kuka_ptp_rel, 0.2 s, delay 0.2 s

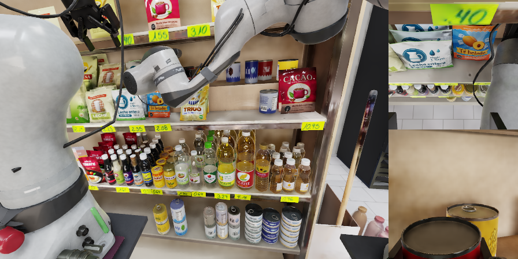R joints 10 67 65 -93 -146 72 114, 630 177 175, 95 -30 -2, -30 -95 1, 68. L joints 5 -64 6 -162 1 125 7, 345 362 288, 46 -1 -89, 0 -100 1, 88. Camera -195 -13 242, 90 21 -38, 18 -98 -10

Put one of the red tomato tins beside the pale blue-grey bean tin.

R: PTP_REL {A1 -1.43, A2 -2.92, A3 -1.01, A4 -3.88, A5 0.43, A6 -0.29, A7 2.00}
R: GRIP(28.2)
